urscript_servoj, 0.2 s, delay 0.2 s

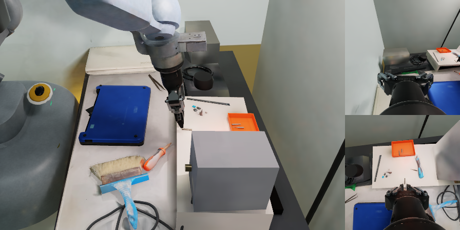R joints 15 52 -83 83 142 -19 49, 503 -199 93, 17 -2 -99, -12 -99 -1, 13. L joints 88 -81 -30 -116 -5 31 5, 422 204 167, 80 -13 -58, -16 -99 0, 103. Camera 434 -839 656, 5 77 -64, 100 -7 0
servoj([0.2612, 0.9066, -1.4500, 1.4553, 2.4761, -0.3315, 0.8476]) # right
rq_move(224) # right
servoj([1.5380, -1.4067, -0.5257, -2.0261, -0.0943, 0.5468, 0.0948]) # left
rq_move(0) # left

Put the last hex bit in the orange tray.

servoj([0.2617, 0.9026, -1.4517, 1.4589, 2.4731, -0.3300, 0.8493]) # right
rq_move(223) # right
